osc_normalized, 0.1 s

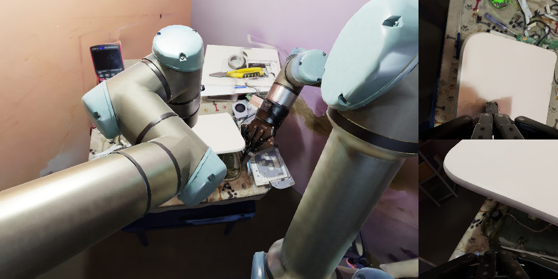R 366 -193 25, -64 54 -54, 77 45 -45, 0. L 384 -17 129, 0 0 -100, 99 12 0, 0. Camera 71 6 767, 44 -13 -89, -14 -99 8

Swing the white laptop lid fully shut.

[0.000, 0.000, 0.000, 0.000, 0.000, 0.000, 1.00, -0.017, -0.002, -0.037, 0.000, 0.000, 0.000, 0.99]
